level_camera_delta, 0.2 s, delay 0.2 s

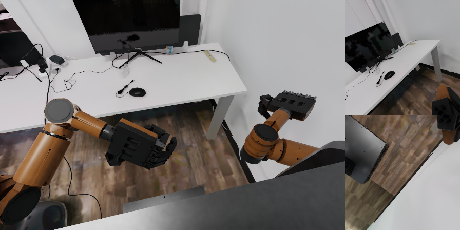R 495 637 438, 8 99 -10, -99 6 -13, 61, tips -95 -71 152, -111 -134 154, -87 -152 152, -37 -90 43, -19 -109 34. L -73 564 286, 16 61 77, 98 -20 -4, 86, tips -93 65 156, -128 156 153, -103 175 151, -37 91 42, -18 109 35. Base. Head -12 55. Camera 830, 0 82 58, 100 0 0

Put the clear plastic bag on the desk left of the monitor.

R500500500500500500499t500501501i500500500m500500500r500500499l500500500 L500500500500500500499t500500500i501499500m500500500r500500500l500500499 B520503502
